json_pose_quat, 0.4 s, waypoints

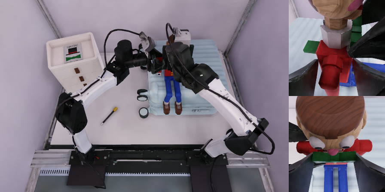R 334 -127 403, 94 0 -35, 1 -100 1, 66. L 363 -88 361, 21 -98 -1, -98 -21 0, 57. Camera -198 -24 971, 52 4 -85, 1 -100 -4
{"right": {"position": [0.334, -0.127, 0.403], "rotation": [0.001, 0.820, 0.005, 0.572], "gripper": 0.066}, "left": {"position": [0.363, -0.088, 0.361], "rotation": [0.442, 0.552, -0.445, 0.549], "gripper": 0.057}}

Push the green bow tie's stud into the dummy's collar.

{"right": {"position": [0.338, -0.128, 0.405], "rotation": [0.003, 0.815, -0.003, 0.579], "gripper": 0.025}, "left": {"position": [0.354, -0.087, 0.361], "rotation": [0.447, 0.545, -0.453, 0.546], "gripper": 0.016}}
